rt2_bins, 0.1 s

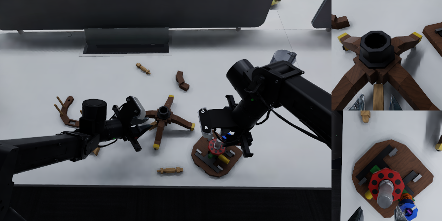R 282 -143 129, -5 26 -96, 100 6 -4, 32. L 371 77 67, 44 -77 -47, -87 -49 0, 24. Camera 4 4 707, 54 2 -84, -1 -100 -3

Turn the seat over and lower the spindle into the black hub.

0 128 128 128 128 128 128 160 128 128 128 128 128 128 182
